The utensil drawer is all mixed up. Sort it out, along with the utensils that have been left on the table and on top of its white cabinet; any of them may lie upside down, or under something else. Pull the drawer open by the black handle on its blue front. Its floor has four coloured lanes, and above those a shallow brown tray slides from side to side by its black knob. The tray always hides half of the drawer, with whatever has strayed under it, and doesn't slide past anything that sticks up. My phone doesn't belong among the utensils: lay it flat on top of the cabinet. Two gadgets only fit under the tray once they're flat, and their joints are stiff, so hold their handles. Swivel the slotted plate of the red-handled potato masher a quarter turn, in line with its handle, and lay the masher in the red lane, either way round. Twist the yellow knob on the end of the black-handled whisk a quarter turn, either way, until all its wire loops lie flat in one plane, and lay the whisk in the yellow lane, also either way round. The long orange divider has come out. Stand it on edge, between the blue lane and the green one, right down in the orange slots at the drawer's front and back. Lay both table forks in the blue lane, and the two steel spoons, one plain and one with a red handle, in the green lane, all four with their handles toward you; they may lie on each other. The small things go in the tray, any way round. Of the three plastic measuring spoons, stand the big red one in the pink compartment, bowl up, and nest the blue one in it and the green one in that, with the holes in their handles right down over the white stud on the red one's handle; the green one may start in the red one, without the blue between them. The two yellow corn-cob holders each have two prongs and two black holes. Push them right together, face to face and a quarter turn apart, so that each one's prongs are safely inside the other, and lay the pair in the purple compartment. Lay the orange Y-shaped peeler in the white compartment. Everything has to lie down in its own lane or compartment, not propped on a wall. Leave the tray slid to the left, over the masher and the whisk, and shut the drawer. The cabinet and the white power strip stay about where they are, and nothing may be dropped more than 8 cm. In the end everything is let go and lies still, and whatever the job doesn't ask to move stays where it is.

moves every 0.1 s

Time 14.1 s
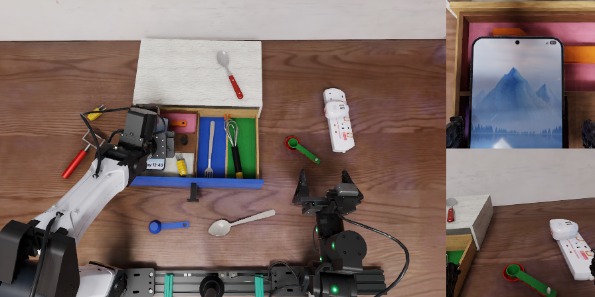C572 R560674294502509600600503498093 L453700324502585552600500497084

L496514491497499500500
L495514490497499501500
L495513491497499501500
L495513490496499501500
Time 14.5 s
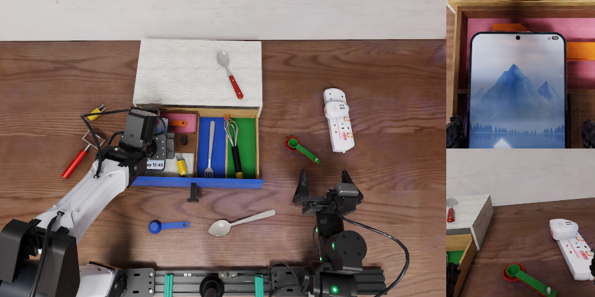C572 R560674294502509600600503498093 L453702323502586552600500497084

L496509493497499501500
L497506496
L498504497
L499503498
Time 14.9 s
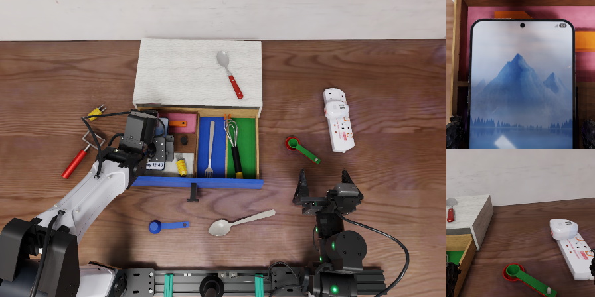C572 R560674294502509600600503498093 L452703322501586550600500497084

L500502499
L500501499
L500502499
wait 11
L500496500501500499460
L500492501502500499460
